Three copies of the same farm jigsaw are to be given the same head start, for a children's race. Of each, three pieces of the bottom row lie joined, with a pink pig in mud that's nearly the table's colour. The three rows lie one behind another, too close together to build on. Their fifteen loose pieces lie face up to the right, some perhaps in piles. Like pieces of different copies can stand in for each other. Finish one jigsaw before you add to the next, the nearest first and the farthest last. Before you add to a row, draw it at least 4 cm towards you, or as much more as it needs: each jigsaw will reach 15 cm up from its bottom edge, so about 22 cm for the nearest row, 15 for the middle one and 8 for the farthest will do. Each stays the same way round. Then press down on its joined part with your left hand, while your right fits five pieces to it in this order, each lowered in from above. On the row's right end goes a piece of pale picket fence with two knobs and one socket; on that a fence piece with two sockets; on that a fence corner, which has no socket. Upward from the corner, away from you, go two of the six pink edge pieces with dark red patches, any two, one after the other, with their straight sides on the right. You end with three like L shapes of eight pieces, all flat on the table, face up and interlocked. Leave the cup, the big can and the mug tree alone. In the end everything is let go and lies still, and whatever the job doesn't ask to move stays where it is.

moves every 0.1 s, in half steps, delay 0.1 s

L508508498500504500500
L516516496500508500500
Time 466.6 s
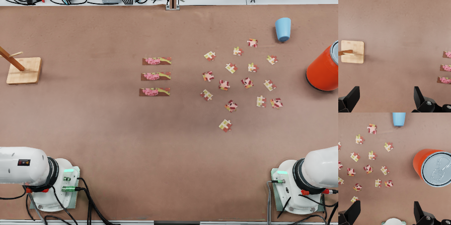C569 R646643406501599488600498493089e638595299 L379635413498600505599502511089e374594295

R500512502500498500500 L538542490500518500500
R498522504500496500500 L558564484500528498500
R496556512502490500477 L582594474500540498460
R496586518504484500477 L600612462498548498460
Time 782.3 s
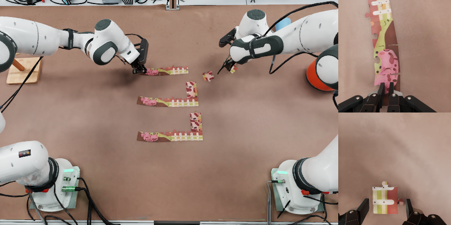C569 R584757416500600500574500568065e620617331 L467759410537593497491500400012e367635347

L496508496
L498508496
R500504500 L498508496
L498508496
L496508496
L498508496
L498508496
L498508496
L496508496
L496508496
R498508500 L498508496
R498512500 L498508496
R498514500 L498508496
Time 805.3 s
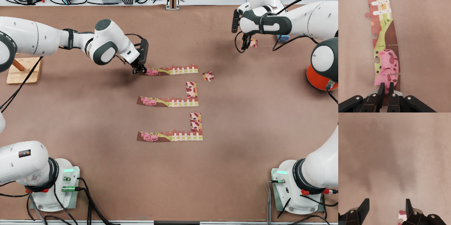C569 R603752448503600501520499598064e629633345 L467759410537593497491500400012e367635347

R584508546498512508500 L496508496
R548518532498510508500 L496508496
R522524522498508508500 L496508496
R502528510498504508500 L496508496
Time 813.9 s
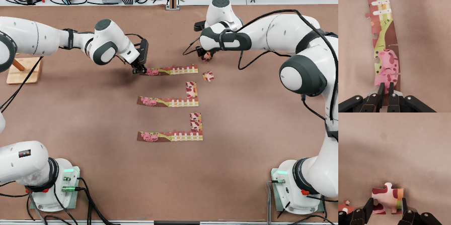C569 R547755428499600499596501527051e604634338 L467759410537593497491500400012e367635347

R412496484502540498490 L496508496
R440506496500528498490 L496508496
R470514508498516498490 L496508496
R488516514498508498490 L496508496
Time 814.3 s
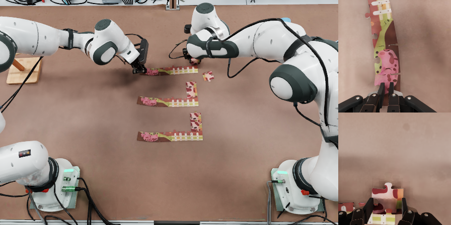C569 R533755422499600500600501506051e597636335 L467759410537593497491500400012e367635347

R494512516 L496508496
R494508514 L496508496
R492502510 L496508496
R490498510 L496508496
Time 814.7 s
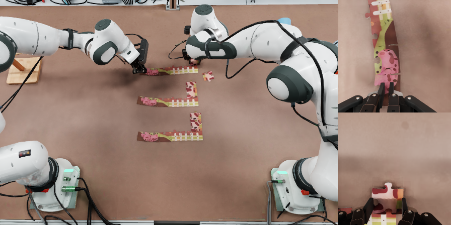C569 R533757423500600500600500504051e596638335 L467759410537593497491500400012e367635347

R490496510 L496508496
R490496510 L496508496
R490496508 L496508496
R492498508 L496508496
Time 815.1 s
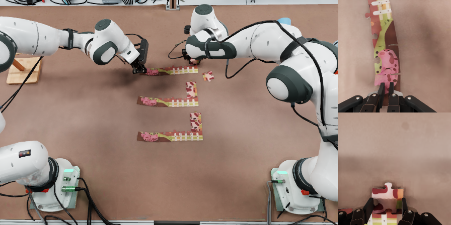C569 R533757423499600500600501504051e596638335 L467759410537593497491500400012e367635347

R494498504 L496508496
R496500502 L496508496
L496508496
L496508496
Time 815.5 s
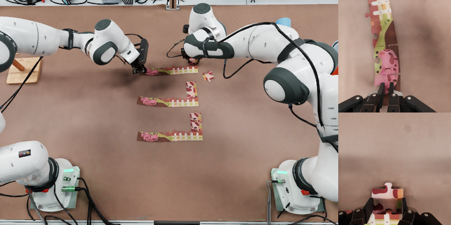C569 R532757424500600500600500503051e595639335 L467759410537593497491500400012e367635347

L496508496
L496508496
L496508496
L496508496
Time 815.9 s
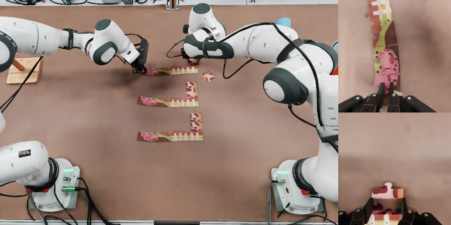C569 R532757424500600500600500503051e595640335 L467759410537593497491500400012e367635347

L496508496
R500502498 L496508496
R498506498 L496508496
R496510498 L496508496
R494512498 L496508496
R492512498 L496508496
R490512500 L496508496
R490508502 L496508496
R490506502 L496508496
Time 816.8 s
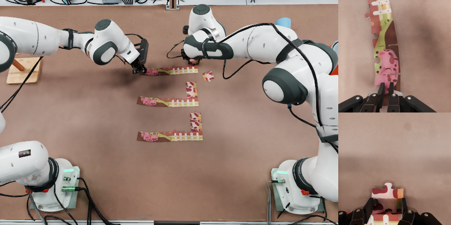C569 R532758424501600499600499503051e594640336 L467759410537593497491500400012e367635347

R492504502 L496508496
R492504502 L496508496
R492504502 L496508496
R494502502 L496508496
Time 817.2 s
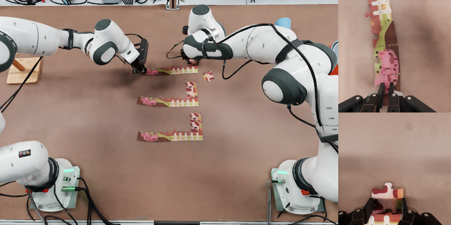C569 R532759424501600499600499504051e594641336 L467759410537593497491500400012e367635347

R496502500 L496508496
L496508496
L496508496
L496508496
L496508496
L496508496
L496508496
R500500502 L496508496
L496508496
L496508496
L496508496
L496508496
L496508496
L496508496
L496508496
L496508496
L496508496
L496508496
L496508496
L496508496
L496508496
L496508496
R500502500500500500514 L496508496
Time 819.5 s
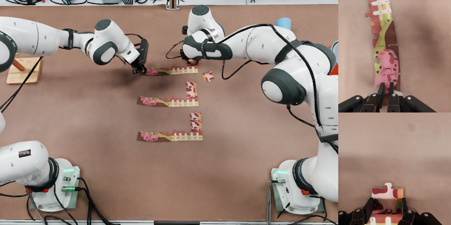C569 R531759424500600500600500504051e594642336 L467759410537593497491500400012e367635347

R500506500500500500505 L496508496
R500506500500500500505 L496508496
R500504500 L496508496
R498502500 L496508496
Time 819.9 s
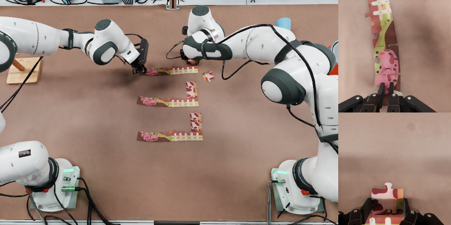C569 R531760424500600500600500504056e594642336 L467759410537593497491500400012e367635347

R496500502 L496508496
R494498502 L496508496
R494498502 L496508496
R494500502 L496508496
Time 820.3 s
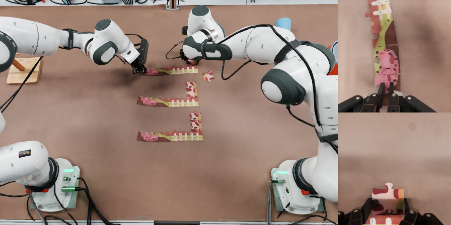C569 R531760424500600500600500504056e594642336 L467759410537593497491500400012e367635347

R494500500 L496508496
R494502500 L496508496
R496500500 L496508496
R496500500 L496508496
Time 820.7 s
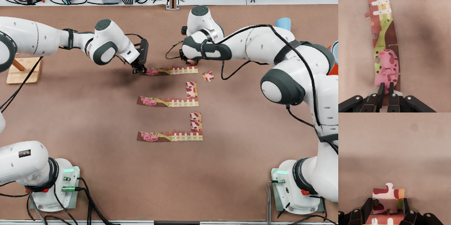C569 R530760424500600500600500504056e594642336 L467759410537593497491500400012e367635347

L496508496
L496508496
L496508496
L496508496
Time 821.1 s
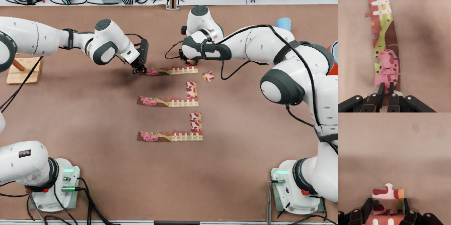C569 R529760425499600500600501504056e594643336 L467759410537593497491500400012e367635347

L496508496
L496508496
L496508496
L496508496
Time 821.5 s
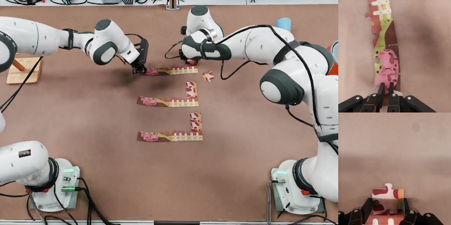C569 R529760425500600499600500504056e593643336 L467759410537593497491500400012e367635347

L496508496
L496508496
L496508496
L496508496
R504492500502500500507 L496508496
R504482500502500500507 L496508496
R510470494500498500507 L496508496
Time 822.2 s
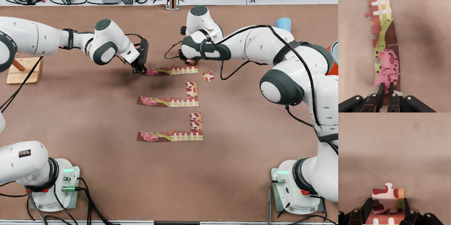C569 R529760424500600499600500504060e593643336 L467759410537593497491500400012e367635347

R518456488500496500500 L496508496
R540450466500490498500 L496508496
R562450444500484498500 L496508496
R592462416500476498500 L496508496
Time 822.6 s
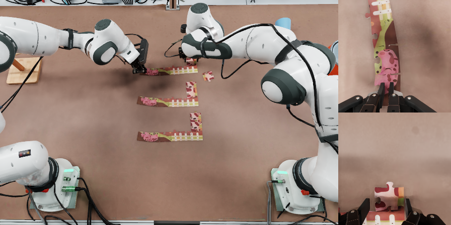C569 R529756424500600500600500505063e594640335 L467759410537593497491500400012e367635347

R612472396500470500500 L496508496
R618482392500468500500 L496508496
R614488392500470500500 L496508496
R588494408502476500500 L496508496
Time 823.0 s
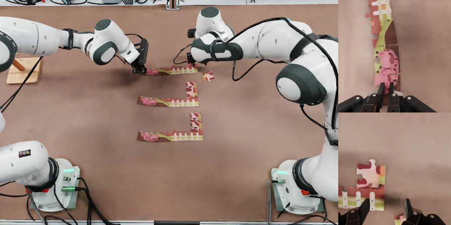C569 R541754415501600499599500515063e599628330 L467759410537593497491500400012e367635347

R566502426502480502500 L496508496
R542508448502484502500 L496508496
R528512466502486502500 L496508496
R520508478504488502500 L496508496
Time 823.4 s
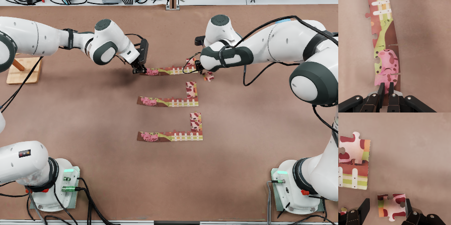C569 R549756406501600498598500520063e603621327 L467759410537593497491500400012e367635347

R516504484504490502500 L496508496
R514500488504490502500 L496508496
R514498488504490500500 L496508496
R512496490504490500500 L496508496
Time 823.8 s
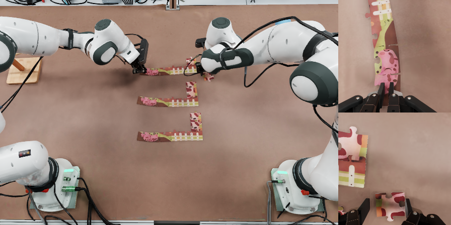C569 R549757405500600498598500521063e603621327 L467759410537593497491500400012e367635347

R512496490504490500500 L496508496
R512496488502490502500 L496508496
R512496488502490502500 L496508496
R512496488502492502500 L496508496
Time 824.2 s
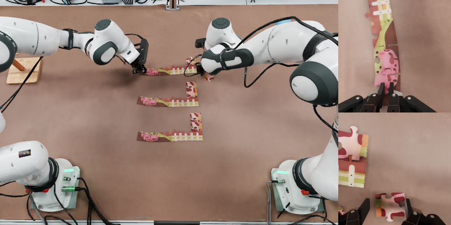C569 R549757405500600499597500522063e603621327 L467759410537593497491500400012e367635347

R512492492 L496508496
R508490494 L496508496
R504490496 L496508496
R500494498 L496508496
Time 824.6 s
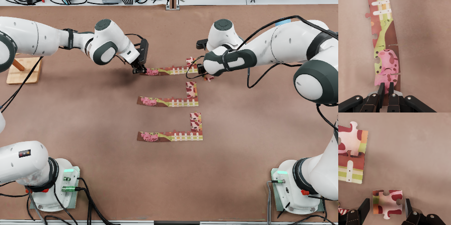C569 R551757404500600500597500525063e605619326 L467759410537593497491500400012e367635347

L496508496
R500504500 L496508496
R500506502 L496508496
R500506502 L496508496
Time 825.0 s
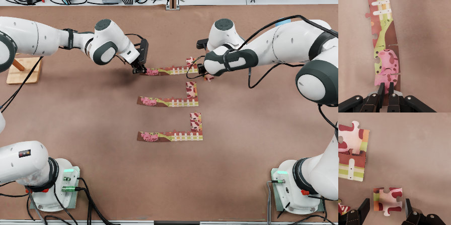C569 R551756403500600500597500525063e605618326 L467759410537593497491500400012e367635347

R498504504 L496508496
R498504504 L496508496
R498504504 L496508496
R498504504 L496508496
R498504504 L496508496
R498508504 L496508496
R498512502 L496508496
R498516502 L496508496
R498518502 L496508496
R498516502 L496508496
R498512504 L496508496
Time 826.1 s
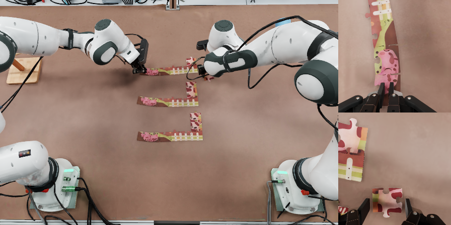C569 R551758403500600499597500525063e605619326 L467759410537593497491500400012e367635347

R496510504 L496508496
R496506504 L496508496
R496504504 L496508496
R496504504 L496508496
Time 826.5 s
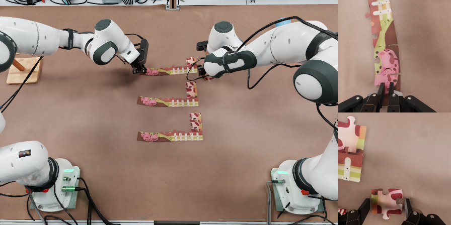C569 R551759403500600499597500525063e605620327 L467759410537593497491500400012e367635347

R496502504 L496508496
R496502504 L496508496
R496502504 L496508496
R496502504 L496508496
R498500504 L496508496
R498500504 L496508496
L496508496
L496508496
L496508496
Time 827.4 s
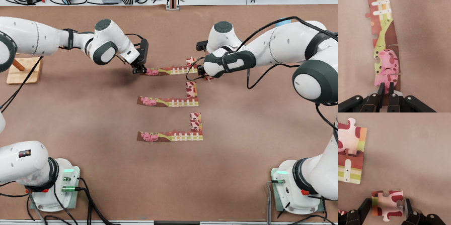C569 R551760404499600500597501525063e605620327 L467759410537593497491500400012e367635347

L496508496
L496508496
R500500498500500498477 L496508496
R500500498500500498477 L496508496
R502500498500500498478 L496508496
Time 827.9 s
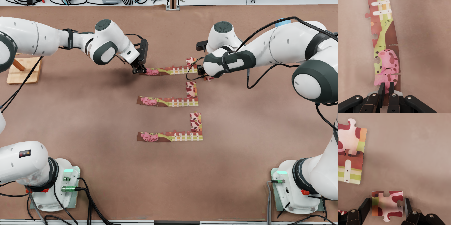C569 R551760404499600500597501525057e604620327 L467759410537593497491500400012e367635347

R502500498500500498489 L496508496
R502500498500502498489 L496508496
R502500498500502500489 L496508496
L496508496
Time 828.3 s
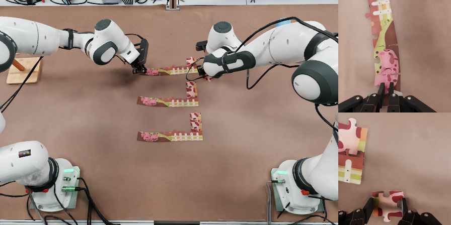C569 R551760404500600500597500526051e604620327 L467759410537593497491500400012e367635347

L496508496
L496508496
L496508496
L496508496
L496508496
L496508496
L496508496
L496508496
L496508496
L496508496
L496508496
L496508496
L496508496
L496508496
L496508496
L496508496
R502492498 L496508496
R502486498 L496508496
R500476502500492500490 L496508496
R498464504500486500490 L496508496
R492458512498464500490 L496508496
R486456520498444500490 L496508496
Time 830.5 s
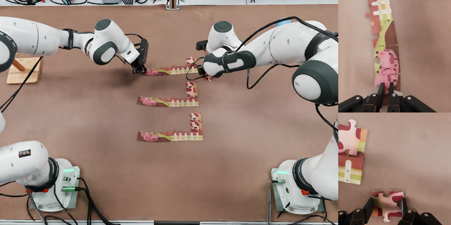C569 R551759404500600500596500527051e605620327 L467759410537593497491500400012e367635347

R478464532500420500490 L496508496
R472474544500404500490 L496508496
R466484550500394500490 L496508496
R462494554498390502490 L496508496
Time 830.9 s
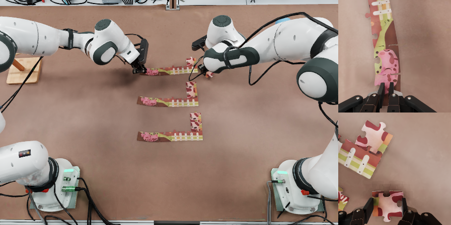C569 R550754407501600500579499561051e607620328 L467759410537593497491500400012e367635347

R458502558498390502490 L496508496
R458508560498388502490 L496508496
R456508562498388502490 L496508496
R456506560498388502490 L496508496
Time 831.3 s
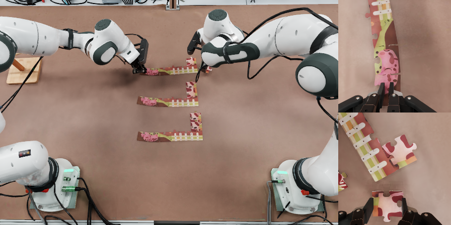C569 R546753413501600500535500594051e608624333 L467759410537593497491500400012e367635347

R454504560498390502490 L496508496
R456504560498390502490 L496508496
R456504560498388502490 L496508496
R456504560498388502490 L496508496
